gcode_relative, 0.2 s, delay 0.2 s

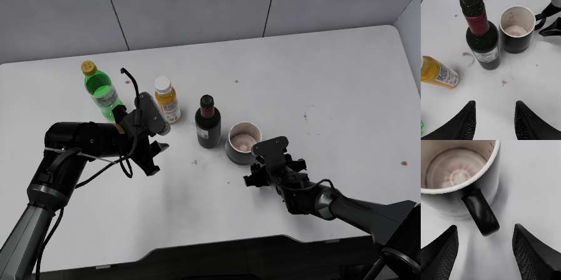R 293 -126 57, 53 10 -84, 21 -98 1, 49. L 311 115 249, 28 -45 -85, -90 -42 -8, 35. Camera 34 21 968, 35 -2 -94, -9 -100 -2

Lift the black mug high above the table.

T1 G91 G1 X0.4 Y0.1 Z-1.3 A0.1 B0.1 C0.1 S32.2
T2 G91 G1 X0.0 Y0.0 Z0.0 A0.0 B0.0 C0.0 S34.4
